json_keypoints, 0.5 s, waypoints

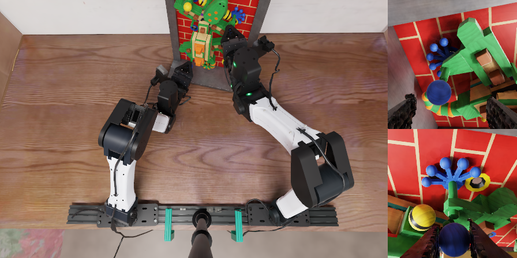R 513 -84 296, 99 11 -5, -3 -17 -98, 23. L 514 52 100, 93 -34 -15, 7 -23 97, 57. Camera 0 21 873, 34 1 -94, 0 -100 -1
{"right": {"points": [394.0, -96.4, 301.7, 513.8, -79.9, 317.2, 512.5, -87.4, 274.5]}, "left": {"points": [403.2, 93.7, 117.3, 517.2, 43.8, 136.9, 511.8, 61.2, 62.4]}}

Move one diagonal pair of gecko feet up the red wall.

{"right": {"points": [393.9, -96.6, 301.6, 513.6, -81.1, 311.7, 512.7, -86.6, 280.1]}, "left": {"points": [424.3, 83.7, 105.9, 539.7, 35.8, 124.0, 532.3, 53.2, 48.1]}}
